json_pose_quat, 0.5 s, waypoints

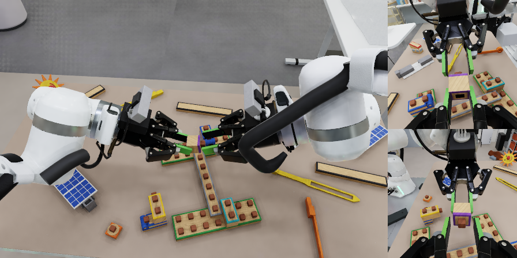R 421 -28 187, -1 92 -40, 100 1 0, 42. L 421 24 173, 2 -93 -36, -100 -1 -1, 31. Camera 7 -29 738, 63 5 -77, 8 -100 0
{"right": {"position": [0.421, -0.028, 0.187], "rotation": [0.389, -0.586, -0.597, -0.386], "gripper": 0.042}, "left": {"position": [0.421, 0.024, 0.173], "rotation": [0.394, 0.585, -0.581, 0.406], "gripper": 0.031}}

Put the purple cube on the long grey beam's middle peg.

{"right": {"position": [0.421, -0.010, 0.179], "gripper": 0.043}, "left": {"rotation": [0.394, 0.585, -0.581, 0.405], "gripper": 0.000}}
